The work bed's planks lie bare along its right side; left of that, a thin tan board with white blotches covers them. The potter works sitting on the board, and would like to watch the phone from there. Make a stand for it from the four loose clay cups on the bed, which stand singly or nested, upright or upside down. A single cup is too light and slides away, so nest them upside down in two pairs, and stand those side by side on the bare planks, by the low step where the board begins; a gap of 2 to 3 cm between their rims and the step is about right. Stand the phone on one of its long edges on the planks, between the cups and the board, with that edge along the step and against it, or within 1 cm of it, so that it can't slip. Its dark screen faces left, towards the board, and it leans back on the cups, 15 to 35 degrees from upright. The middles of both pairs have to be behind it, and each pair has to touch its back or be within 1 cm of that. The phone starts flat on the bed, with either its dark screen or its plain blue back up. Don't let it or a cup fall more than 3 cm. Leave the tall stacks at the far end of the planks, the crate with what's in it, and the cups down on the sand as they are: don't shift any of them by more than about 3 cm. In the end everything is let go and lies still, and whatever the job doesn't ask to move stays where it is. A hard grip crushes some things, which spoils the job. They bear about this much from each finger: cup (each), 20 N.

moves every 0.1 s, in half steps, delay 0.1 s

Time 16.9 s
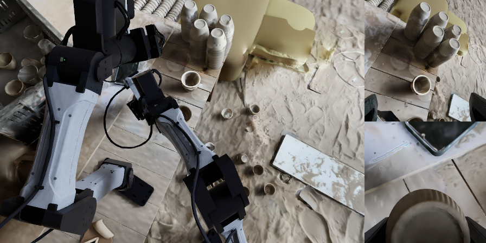C570 R463683338461579547577500564066 L476619349537563568591459489088

R501504496
R502504498
hold
hold
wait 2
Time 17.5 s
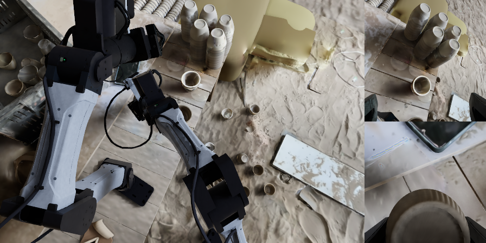C570 R463684337461580546577500564066 L476618349536563569591459489088

hold
L500504500
L500506500
L500504498
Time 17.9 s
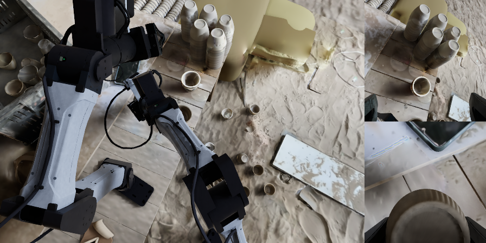C570 R463684337461580546577500564066 L476618349536563569591459489088

hold
hold
R491526508
R485556516500502500500
R483572518
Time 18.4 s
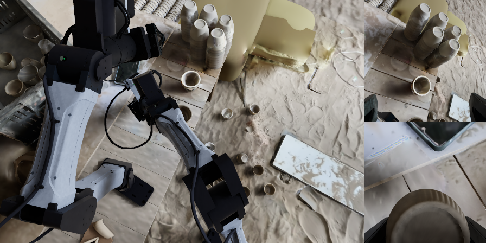C570 R463686337462580546577500564066 L476618349536563568591459489088

R487570515
R489536515505502503500
R489508515509502506500
R490498510507502505500
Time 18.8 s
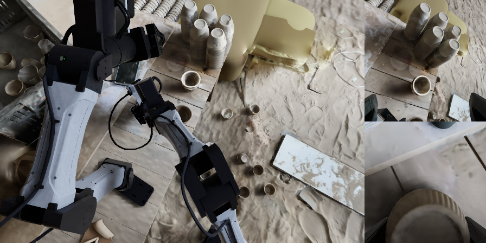C570 R463697339463581544577501563066 L476618349536563568591459489088

R493498508
R493498506
R493498506
R493498506502502502514
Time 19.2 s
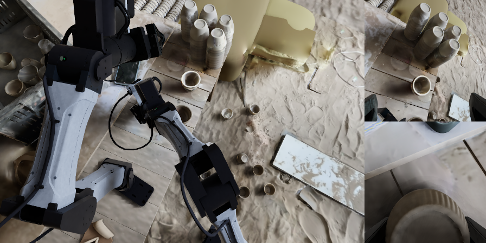C570 R462697339462580546577501563066 L476618349536563568591459489088

R495498505502502502513
R495498503502500502508
R494498501
R496500499
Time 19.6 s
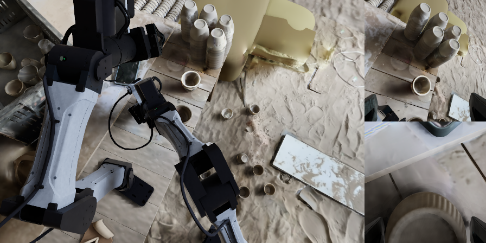C570 R462697340462580547578501563079 L476618349536563568591459489088

hold
R507470486
R517438476
R533406462
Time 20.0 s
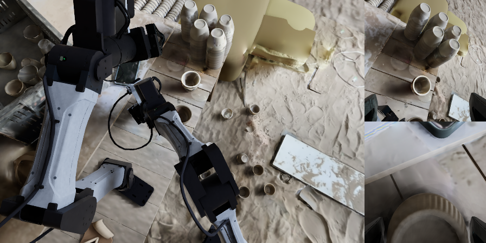C570 R462697339462580546578501563079 L476618349536563568591459489088

R544368456502502502500
R566350453511508506500
R589358448516512507500
R620384441516518509500
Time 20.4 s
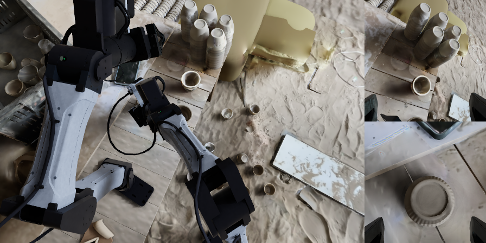C570 R467683332461579548578501562079 L476618349536563568591459489088

R631398445521522510500
R634398449525524513500 L517538484496514511500
R628392450530522514500 L532574469491528524500
R625386453532522516505 L549614451486542538500
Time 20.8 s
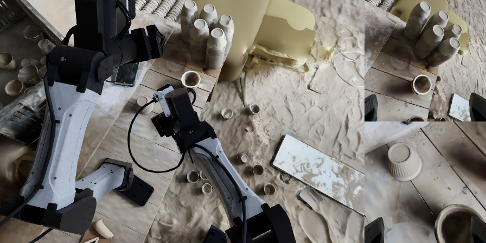C570 R489671321465575557585500553079 L478621348537565567591461487088

R624388451532522516505 L554630447485550546500
R622394447530520514500 L553640444484552550500
R618402442528516515500 L549640444487554552500
R610412440525514513500 L546638447487554552500
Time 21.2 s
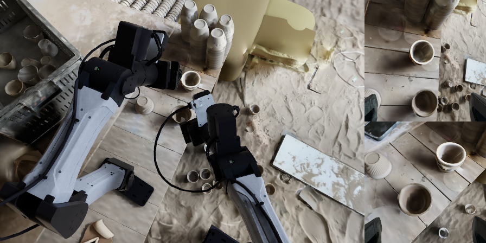C570 R511655314471563572592498538083 L488641338538579549591477466088

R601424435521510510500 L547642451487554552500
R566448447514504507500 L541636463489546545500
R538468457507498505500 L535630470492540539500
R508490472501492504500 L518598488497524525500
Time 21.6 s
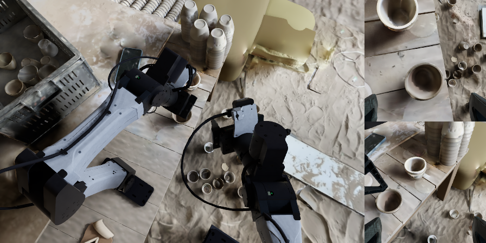C570 R529643308478551583596499526083 L497663327528591530581494442088

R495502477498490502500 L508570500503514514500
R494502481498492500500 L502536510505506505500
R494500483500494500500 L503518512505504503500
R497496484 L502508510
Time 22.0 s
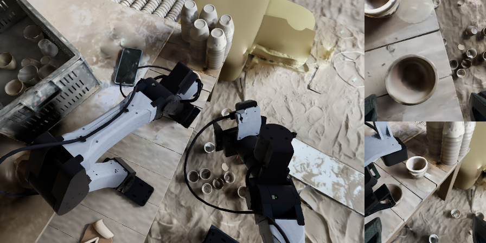C570 R529643306476552582596501528083 L498673326524593527577499436088

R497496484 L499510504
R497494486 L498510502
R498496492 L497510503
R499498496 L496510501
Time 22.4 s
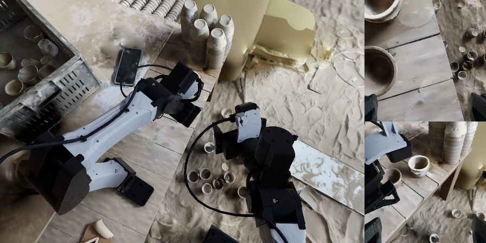C570 R528642305474551582595500530083 L499674327524593528577500436088

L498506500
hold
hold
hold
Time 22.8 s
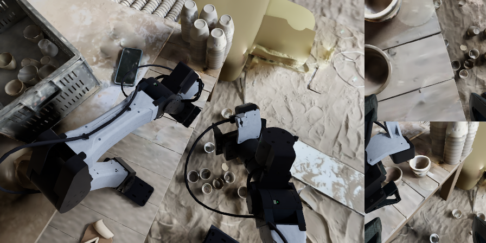C570 R528642304474551582595500531083 L499674327523593528576501435088

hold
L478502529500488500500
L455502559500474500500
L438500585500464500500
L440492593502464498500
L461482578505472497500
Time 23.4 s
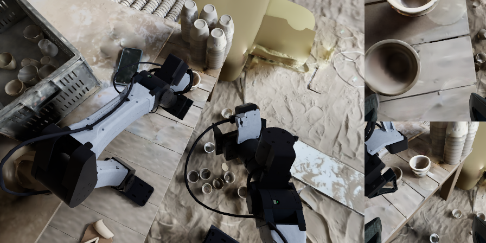C570 R528642304474551582595500531083 L490677334517595528585501447088

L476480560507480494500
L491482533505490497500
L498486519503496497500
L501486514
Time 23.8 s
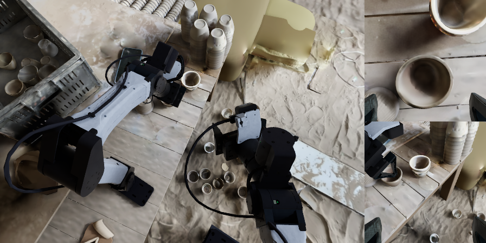C570 R528642304474551582595500531083 L486676342514594531589501455088

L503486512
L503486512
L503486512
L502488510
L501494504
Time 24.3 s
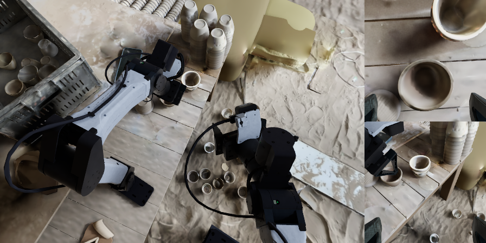C570 R528642304474551582595500531083 L486675344515594532590501456088

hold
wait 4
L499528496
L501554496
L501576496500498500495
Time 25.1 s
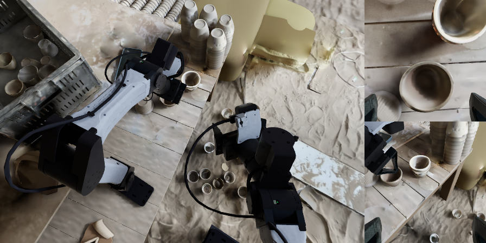C570 R528642304474551582595500531083 L486675344515593533590501456088

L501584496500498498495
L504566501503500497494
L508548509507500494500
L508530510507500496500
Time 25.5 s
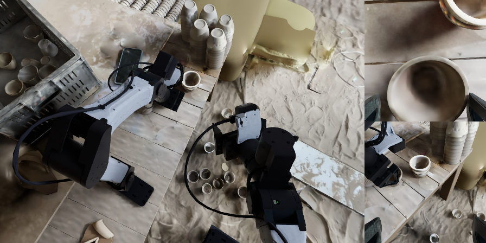C570 R528642304474551582595500531083 L485687342513595530590501456081

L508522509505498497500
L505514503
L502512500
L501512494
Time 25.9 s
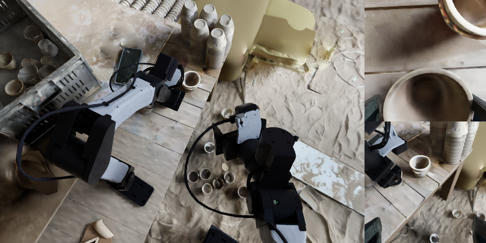C570 R528642304474551582595500531083 L486689344515593532590501456081

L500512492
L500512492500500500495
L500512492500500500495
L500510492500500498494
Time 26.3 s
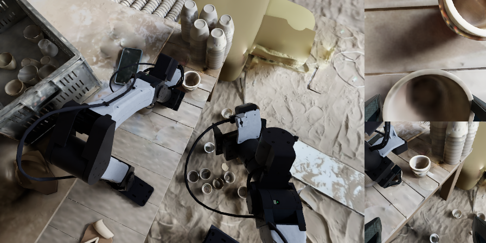C570 R528642304474551582595500531083 L486690344515593533590501456079

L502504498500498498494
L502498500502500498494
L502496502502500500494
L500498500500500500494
